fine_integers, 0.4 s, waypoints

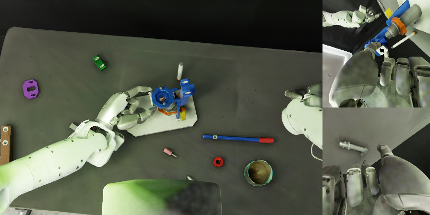R 515 -433 56, 29 11 -95, -15 99 7, 56, tips -57 -57 202, -55 -126 201, -29 -73 101, -9 -77 96, 10 -85 87. L 465 25 133, 18 -95 -26, 98 19 0, 24, tips -44 80 195, -44 113 194, -23 80 98, -2 81 92, 15 86 84. Camera 175 2 1053, 28 0 -96, 0 -100 0
51499,-43337,5625,-1984,28311,1366,5579,-5690,-5718,20185,-5546,-12557,20111,-2911,-7345,10067,-899,-7674,9600,1048,-8468,8714,46452,2509,13291,12373,14978,-9546,2438,-4411,7952,19478,-4425,11304,19433,-2321,8017,9802,-224,8107,9248,1494,8579,8397

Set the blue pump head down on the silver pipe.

50075,-45289,5141,-3191,28960,443,5486,-5692,-5717,20185,-5547,-12558,20111,-2905,-7334,10078,-901,-7678,9595,1048,-8468,8713,46393,2528,13179,12370,14991,-9553,0,-4412,7949,19480,-4423,11300,19432,-2316,8008,9812,-224,8108,9248,1494,8580,8396
